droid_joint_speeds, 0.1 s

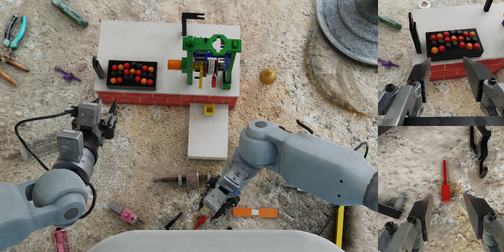R joints -32 56 -51 82 -15 13 -61, 172 -34 54, -45 38 -81, 63 78 1, 37. L joints 40 -23 50 -119 -66 -8 -46, 420 203 249, 80 -14 -58, -15 -99 2, 38. Camera 104 12 1201, 26 0 -97, -1 -100 0

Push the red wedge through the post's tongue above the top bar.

[-0.05, 0.13, -0.02, -0.26, 0.00, 0.13, 0.04, 0.72, 0.00, 0.00, 0.00, 0.00, 0.00, 0.00, 0.00, 0.61]
